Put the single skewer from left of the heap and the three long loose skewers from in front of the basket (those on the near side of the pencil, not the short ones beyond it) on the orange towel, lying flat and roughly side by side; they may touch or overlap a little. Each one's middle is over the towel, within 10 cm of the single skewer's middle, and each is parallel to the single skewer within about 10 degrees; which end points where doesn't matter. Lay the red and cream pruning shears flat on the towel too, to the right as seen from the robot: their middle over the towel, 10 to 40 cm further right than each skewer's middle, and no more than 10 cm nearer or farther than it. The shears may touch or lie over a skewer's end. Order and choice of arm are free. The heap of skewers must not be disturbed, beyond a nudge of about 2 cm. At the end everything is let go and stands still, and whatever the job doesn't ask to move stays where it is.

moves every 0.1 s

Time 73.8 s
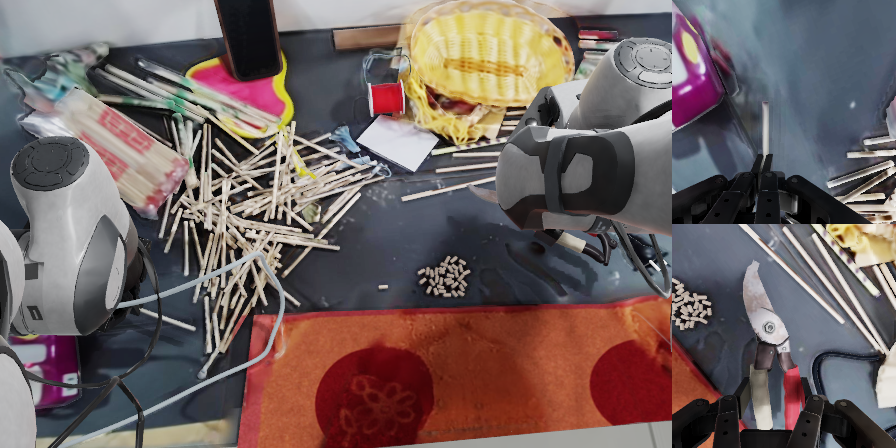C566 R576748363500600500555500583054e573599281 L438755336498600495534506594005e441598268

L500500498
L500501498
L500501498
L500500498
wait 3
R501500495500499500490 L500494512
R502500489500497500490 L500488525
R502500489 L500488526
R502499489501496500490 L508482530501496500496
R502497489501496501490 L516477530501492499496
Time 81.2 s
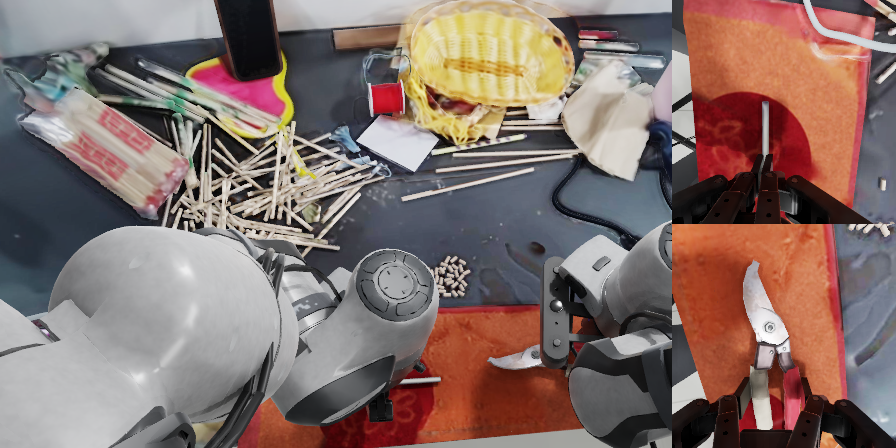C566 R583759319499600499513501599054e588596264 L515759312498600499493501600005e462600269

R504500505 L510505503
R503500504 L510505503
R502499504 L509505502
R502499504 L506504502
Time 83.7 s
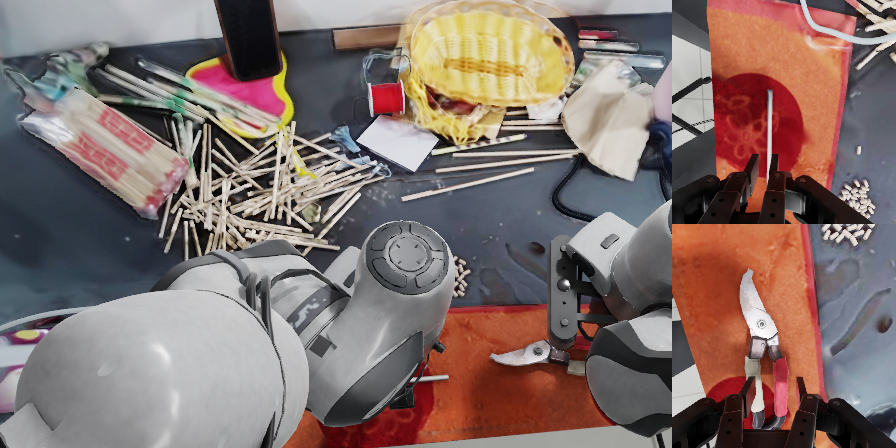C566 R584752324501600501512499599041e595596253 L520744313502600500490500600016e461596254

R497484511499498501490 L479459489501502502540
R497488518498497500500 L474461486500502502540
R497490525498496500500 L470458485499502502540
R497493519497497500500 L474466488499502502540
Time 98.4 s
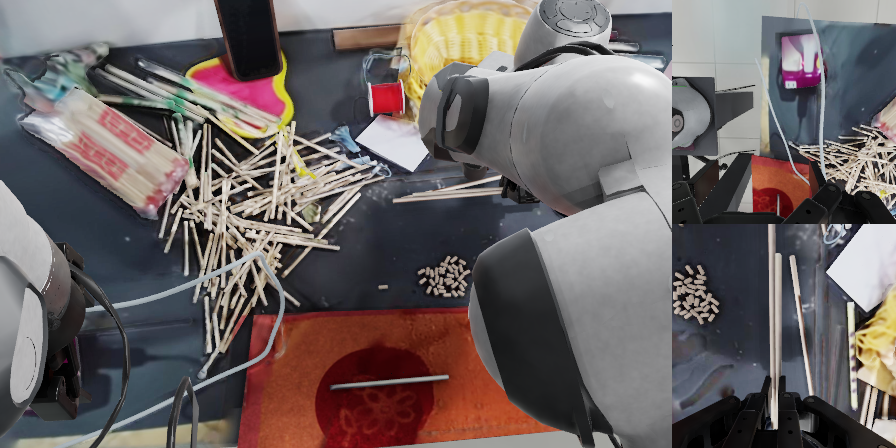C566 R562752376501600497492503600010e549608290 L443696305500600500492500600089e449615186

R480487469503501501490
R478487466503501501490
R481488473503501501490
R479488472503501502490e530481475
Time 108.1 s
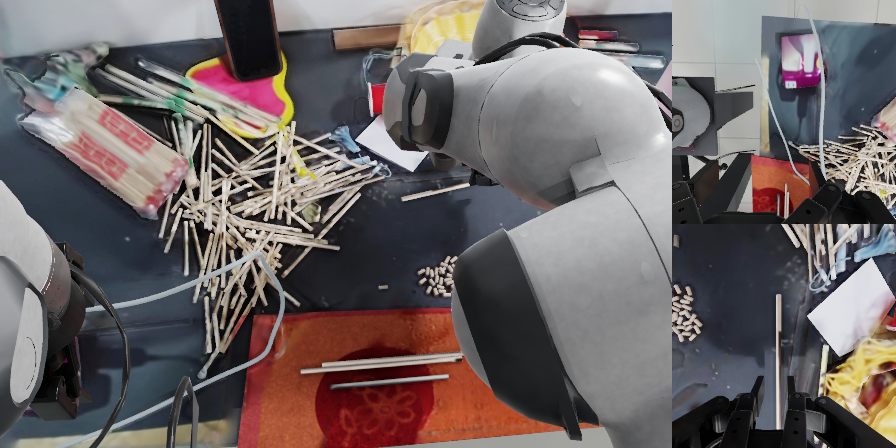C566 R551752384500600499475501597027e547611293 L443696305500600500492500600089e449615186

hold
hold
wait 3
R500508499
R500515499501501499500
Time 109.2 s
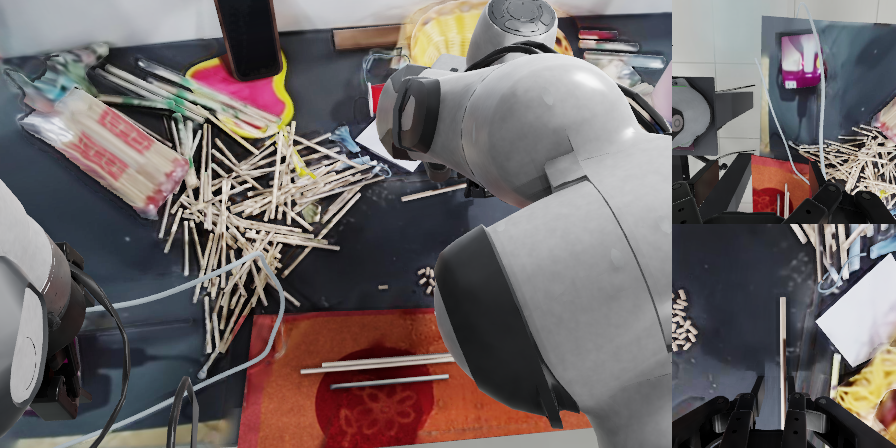C566 R550758382500600497477502597027e544614295 L443696305500600500492500600089e449615186

R503511506503501499500
R502509506503501499500
R502508505
R502507505
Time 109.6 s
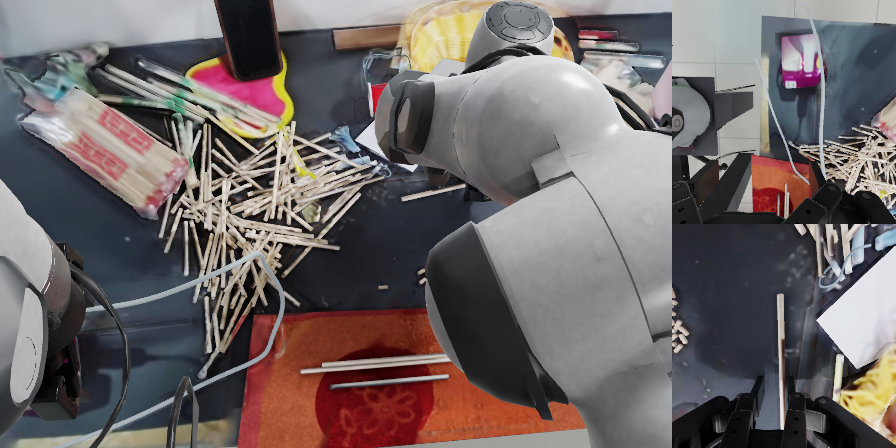C566 R550761382500600498478502597027e543616297 L443696305500600500492500600089e449615186

R502507505
R502505505
R502503505
R502503504
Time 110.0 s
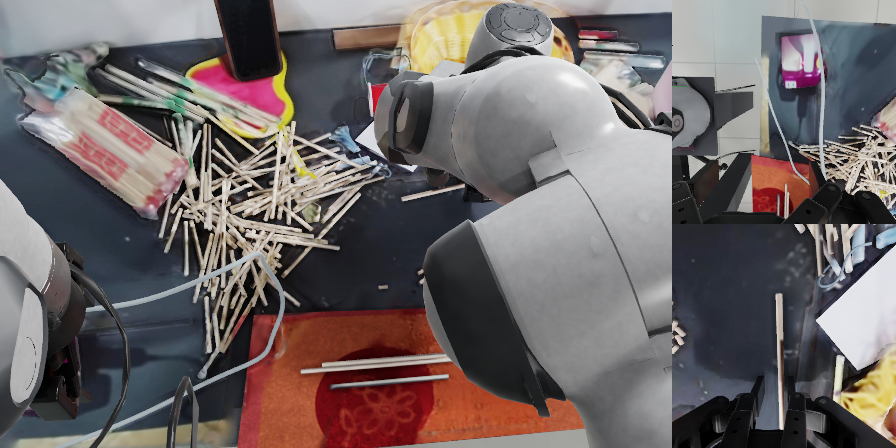C566 R550762382500600498478502598027e543616297 L443696305500600500492500600089e449615186

R502503504
R502502502
R502502501
R502502499
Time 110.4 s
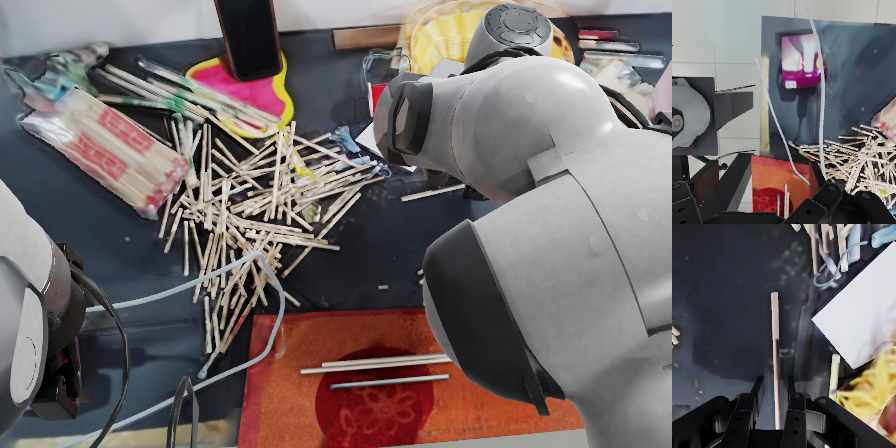C566 R550762383500600500478500598027e543616297 L443696305500600500492500600089e449615186

R502502499
R502502499
R502502499
R502502499
R502502499
R502502499
R502502499
R502501499
R502500498
R502500498500500500473
R502500498500500500473
R502500498500500500476
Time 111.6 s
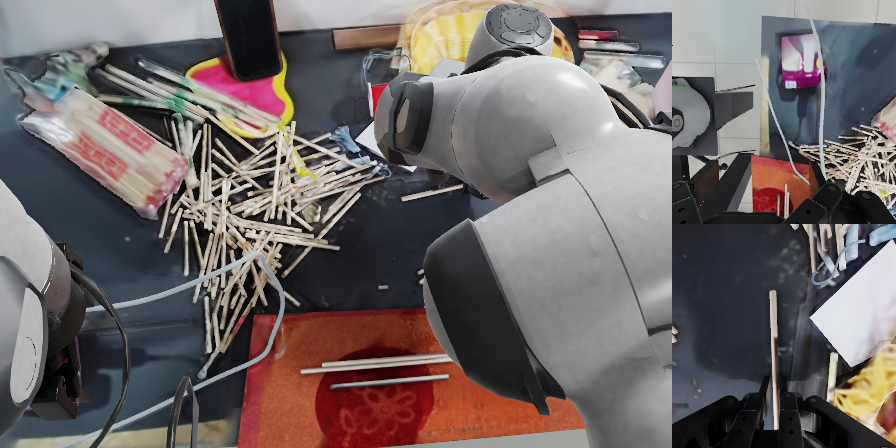C566 R550762384500600500478500597009e543616298 L443696305500600500492500600089e449615186

R501497496499500500487
R500497496499500500495
R500497496499500500495
R500497496499500500495
R500497496
R500497496
R500497496
R500497496
R500497496
R500497496
R500494496
R500490496
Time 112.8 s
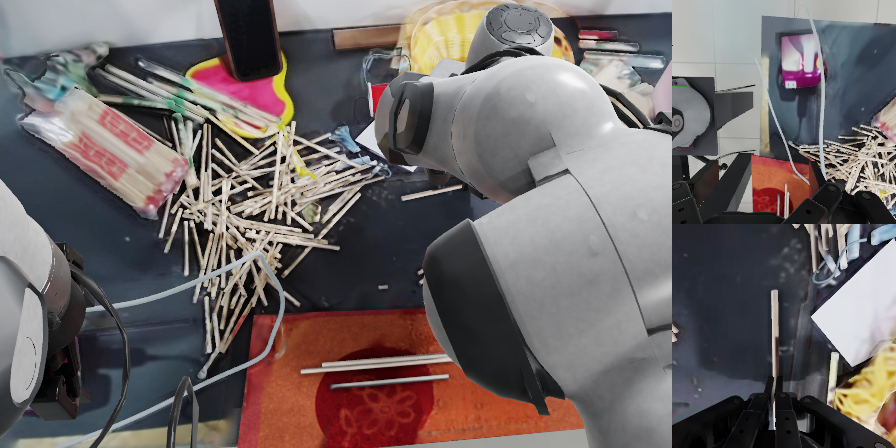C566 R551762384500600500477500597005e543616297 L443696305500600500492500600089e449615186

R500480497
R499470498
R498462498
R497459497
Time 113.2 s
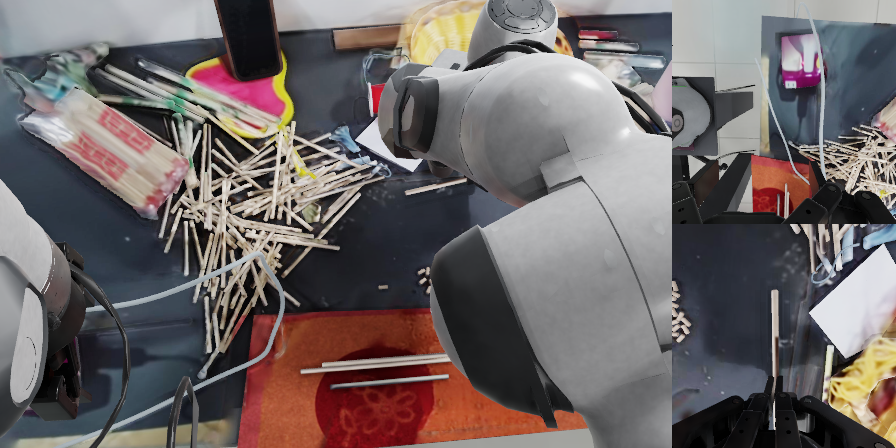C566 R551755384502600499477501597005e544614295 L443696305500600500492500600089e449615186

R496468496
R497479496
R498489496
R499495497
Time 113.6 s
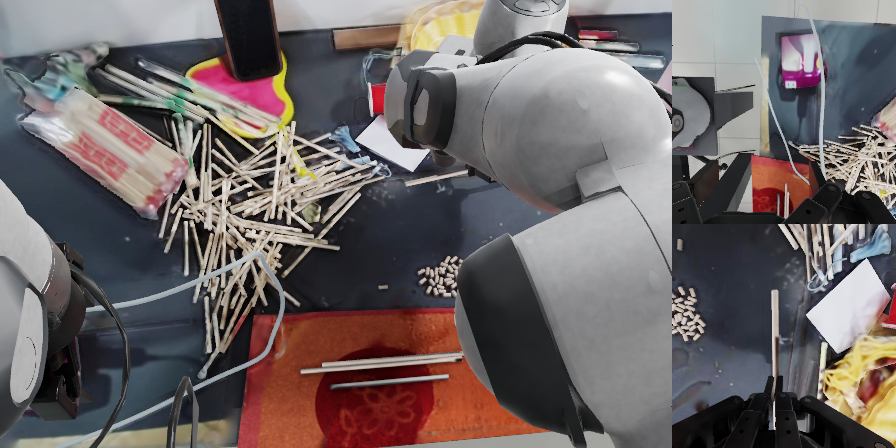C566 R551750383500600499477501597005e547610291 L443696305500600500492500600089e449615186

R499496498
R498496499
R498495500
R498495500
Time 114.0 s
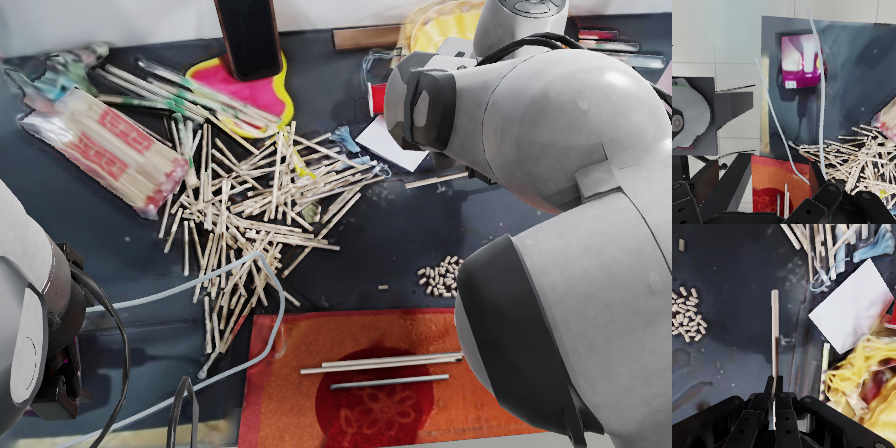C566 R551750383500600499477501597005e547610291 L443696305500600500492500600089e449615186

R499495500
R499495500
R499496500
R499497500
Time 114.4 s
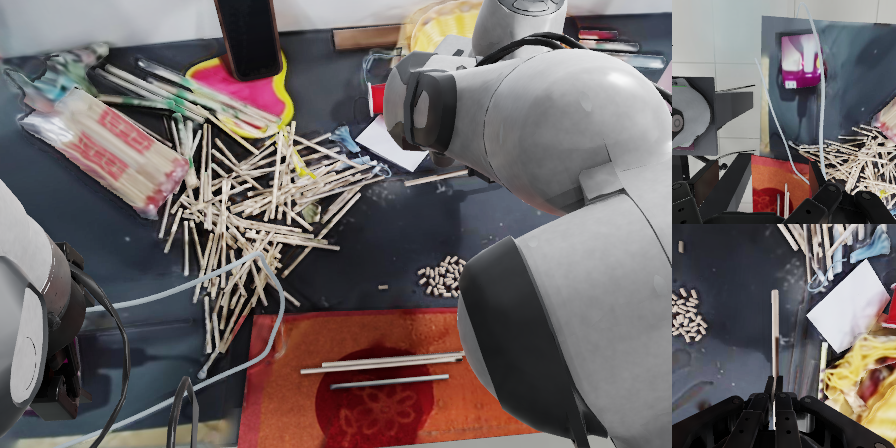C566 R551749383500600500478500597005e547610291 L443696305500600500492500600089e449615186

hold
hold
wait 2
R495501485
R489501471500502500495
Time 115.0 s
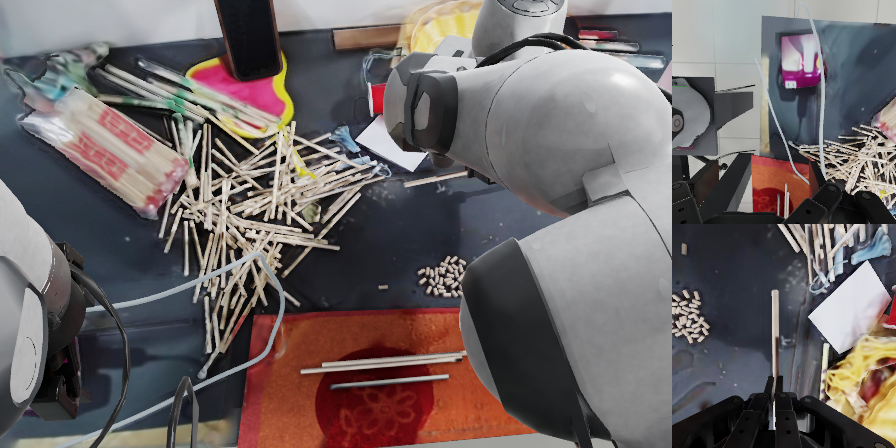C566 R550749381501600499478501598005e548609290 L443696305500600500492500600089e449615186

R489500473
R487499469
R487498466503502501495
R486497461503502501495
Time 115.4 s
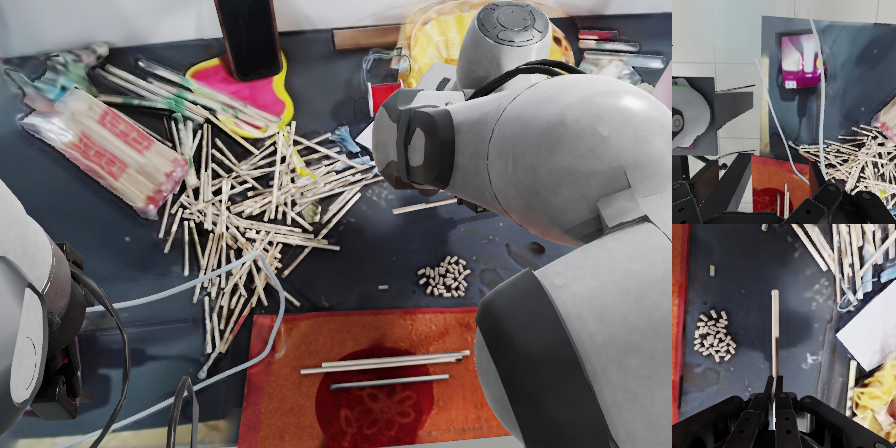C566 R546750371501600497480503598005e549606284 L443696305500600500492500600089e449615186

R488497468503502501495
R487497467503502501495
R486496466503503501495
R485497462503503501495
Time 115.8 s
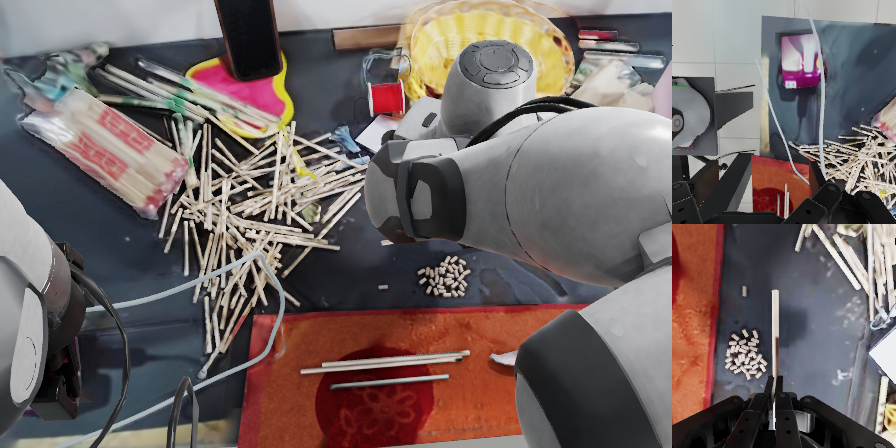C566 R542750359502600497482503598005e553602278 L443696305500600500492500600089e449615186

R487496470503502502495
R485496468503502503495
R485496468504503503495
R484496464504503503495
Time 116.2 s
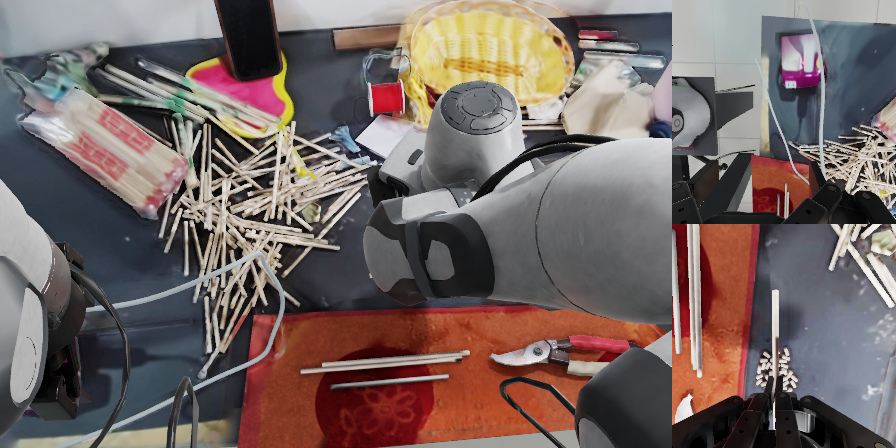C566 R538750348503600497483503599005e560599273 L443696305500600500492500600089e449615186

R485496471503503503495
R483495469503503504495
R483494469503503504495
R481495465503504504495
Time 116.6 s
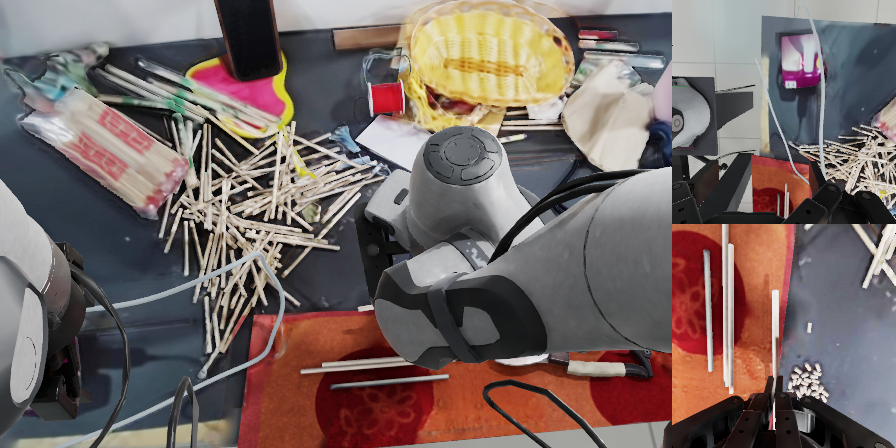C566 R534750336504600498485503599005e568596270 L443696305500600500492500600089e449615186

R483495472503503504495
R481495471502503504495
R480495469502503504495
R480496466503504503495
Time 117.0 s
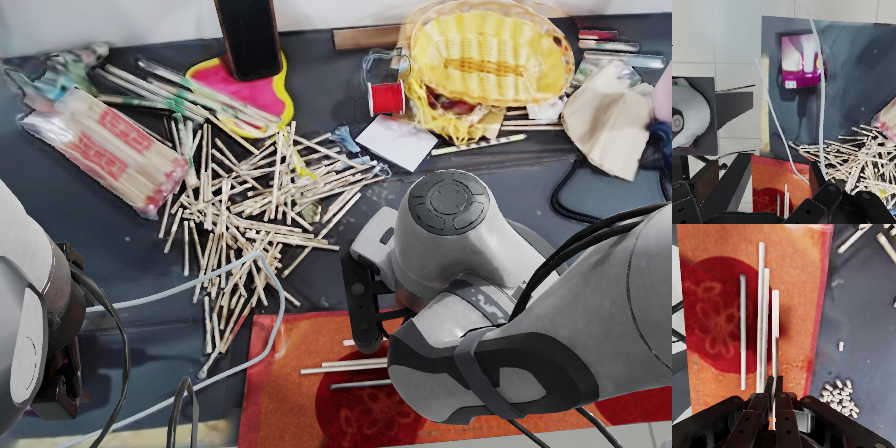C566 R529750324503600498487503599005e575595267 L443696305500600500492500600089e449615186

R484496474503503503495
R485500474502504503495
R486503475502504503495
R486506476502504502495
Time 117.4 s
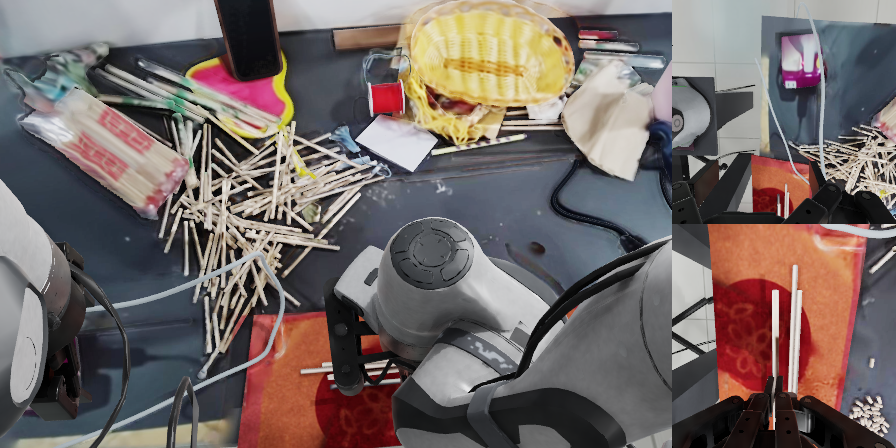C566 R525750313502600498489502599005e578595265 L443696305500600500492500600089e449615186

R487507478502503502495
R490505487502503502495
R493508495502502502495
R494511501502502502495
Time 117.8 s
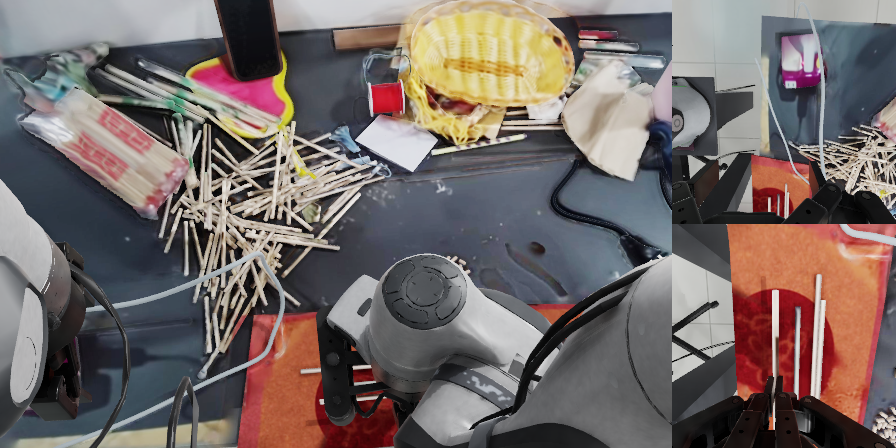C566 R523752307501600498491502600005e577595265 L443696305500600500492500600089e449615186

R495514503
R496515504
R497516506
R498515508
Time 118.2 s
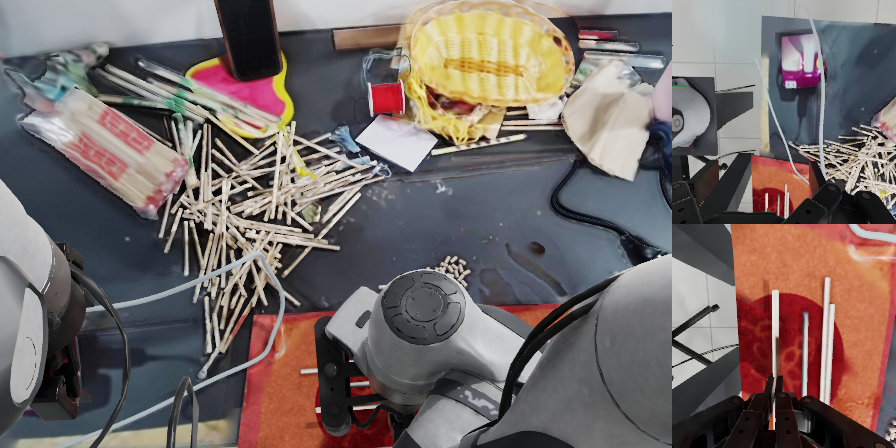C566 R521755304500600498492502600005e572595265 L443696305500600500492500600089e449615186

R498514510
R499514510
R499511511
R500508512
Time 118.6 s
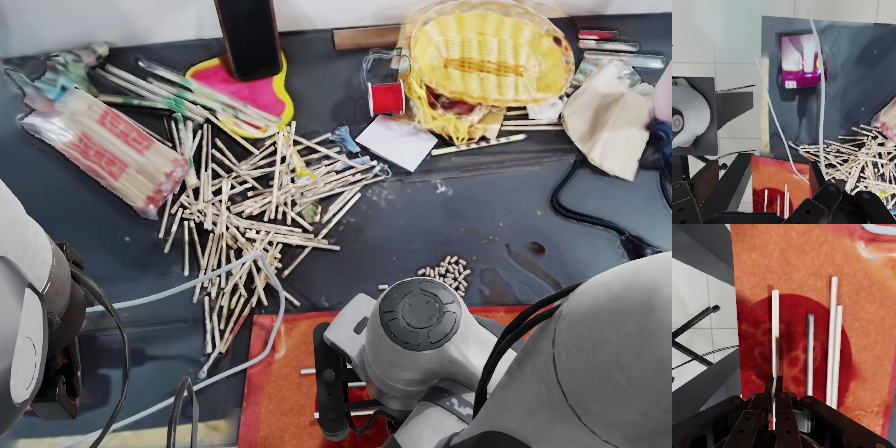C566 R521758303500600498492502600005e567596266 L443696305500600500492500600089e449615186

R500506513
R499504514
R499503514
R499502514
